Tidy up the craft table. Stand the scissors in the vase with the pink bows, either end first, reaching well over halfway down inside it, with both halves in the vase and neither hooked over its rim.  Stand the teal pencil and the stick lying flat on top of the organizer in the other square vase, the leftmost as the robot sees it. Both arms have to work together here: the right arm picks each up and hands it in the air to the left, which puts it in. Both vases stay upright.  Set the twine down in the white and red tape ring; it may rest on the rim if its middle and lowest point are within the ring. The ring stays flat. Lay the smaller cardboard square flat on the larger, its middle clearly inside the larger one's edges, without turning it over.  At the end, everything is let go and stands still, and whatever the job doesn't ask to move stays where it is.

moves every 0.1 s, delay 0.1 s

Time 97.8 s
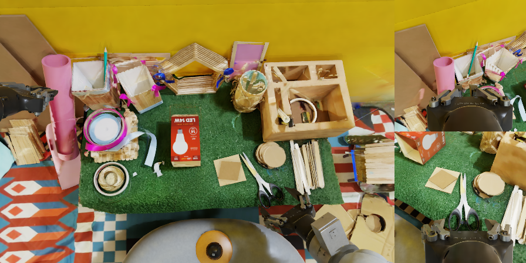C576 R549693255468581549584501554081e646587192 L426641306507588548597505476016e386528197

R500502499
hold
hold
R499500500500501500460
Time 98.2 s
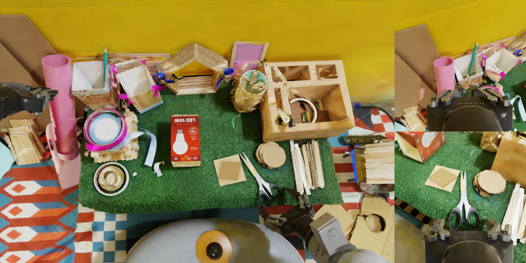C576 R549694255468581549584501554081e645587192 L426641306507588548597505476016e386528197

R500501500500501500460
R499500500500500500460
R499500499500500500460
R499500499500500500460
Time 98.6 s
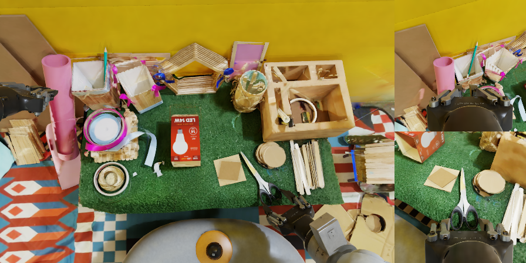C576 R549694255469581549585500553058e645588192 L426641306507588548597505476016e386528197

R500500499499500500460
hold
hold
hold
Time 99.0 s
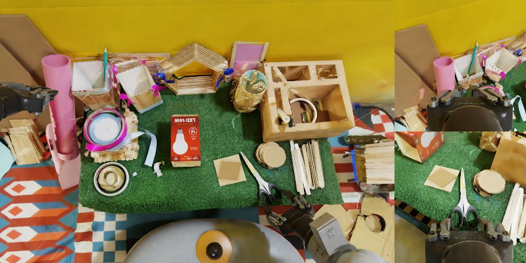C576 R549694255469581549585501553058e645587192 L426641306507588548597505476016e386528197

hold
R499482500
R499465500501499500490
R487449515509489495490
R476445524515480489490
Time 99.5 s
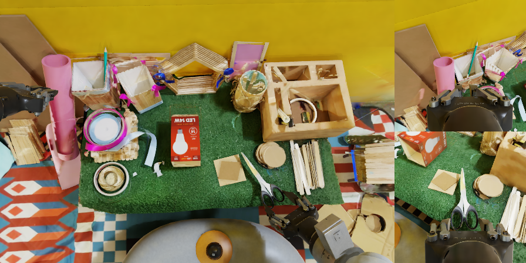C576 R549686255469582548583499556058e646585191 L426641306507588548597505476016e386528197

R463445533521472485490
R457448536523468483490
R454453538523467482490
R455455539524467482490
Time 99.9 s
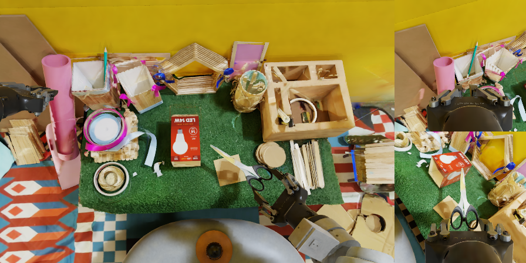C576 R535666266465575556551465578058e643583202 L426641306507588548597505476016e386528197

R454456544526463478490e460421591
R453455549529461475490e451415583
R452454553531459472490e442413570
R456458551529464473490
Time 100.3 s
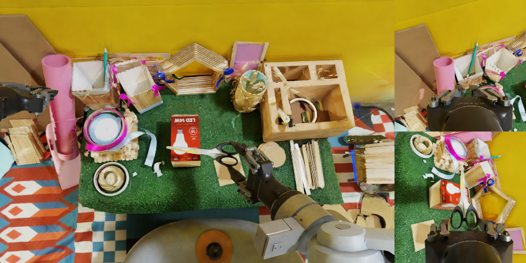C576 R515651280455567560498433574058e629562230 L426641306507588548597505476016e386528197

R457461547527467474490
R456462545527467473490
R457461545528468470490
R457461546530469468490e416429501
